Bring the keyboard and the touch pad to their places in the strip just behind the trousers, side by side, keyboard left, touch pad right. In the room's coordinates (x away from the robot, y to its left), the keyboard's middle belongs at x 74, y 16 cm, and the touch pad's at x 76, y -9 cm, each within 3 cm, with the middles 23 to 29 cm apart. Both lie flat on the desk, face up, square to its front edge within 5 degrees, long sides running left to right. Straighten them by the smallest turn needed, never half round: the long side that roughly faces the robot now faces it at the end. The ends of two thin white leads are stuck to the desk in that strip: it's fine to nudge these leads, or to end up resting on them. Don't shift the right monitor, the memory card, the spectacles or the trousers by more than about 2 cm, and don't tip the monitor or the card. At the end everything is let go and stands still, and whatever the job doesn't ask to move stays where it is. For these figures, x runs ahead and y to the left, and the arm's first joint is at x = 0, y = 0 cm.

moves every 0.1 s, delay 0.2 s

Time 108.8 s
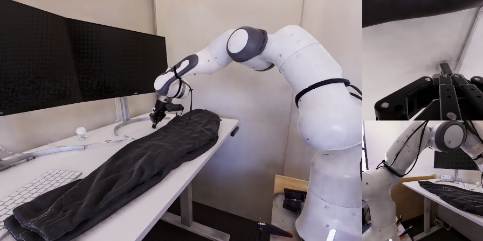C515 R456574497460591509450486415000e561484408

R497502497
R494501494499499500500
R492501492499498500500
R489501489
R487501487499497500500
R486500486499496500500
R487500485499496500500
R487500485499496500500
R487500487499496500500
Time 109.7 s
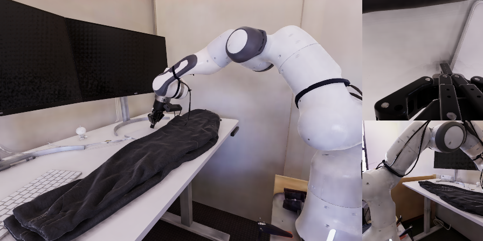C515 R453574495460591509451487414000e560484408

R487500488499495500500
R487500489499494501500
R487500490499493501500
R486500492499491502500
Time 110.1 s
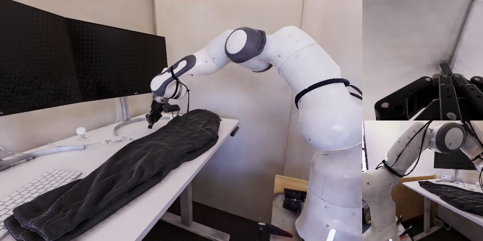C515 R451574493459591508453487413000e559484407

R485500494500490502500
R483500494500489503500
R482500494499488504500
R481500494499487505500
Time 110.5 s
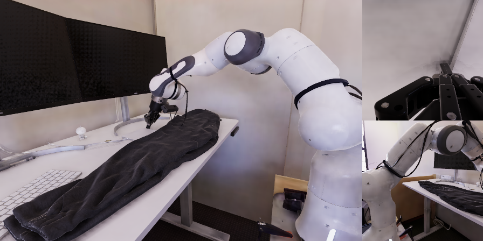C515 R448574494458590508458488410000e558486408

R481500494498486505500
R481500494498486505500
R480500494498487505500
R480500493498487506500
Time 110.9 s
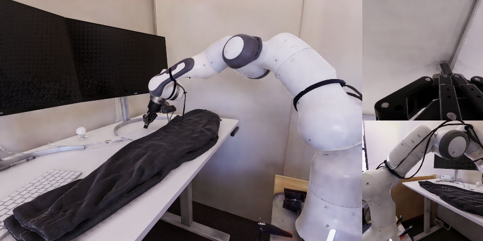C515 R444574495454589506467489406000e557490411

R479500493498488507500
R480500492498488508500
R480500491497488508500
R480500491497488508500
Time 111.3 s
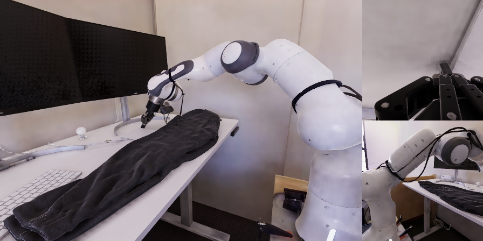C515 R440574496450587503476489404000e557495413

R500500500500500500500
R500500500500500500500
R504500499
R503500498
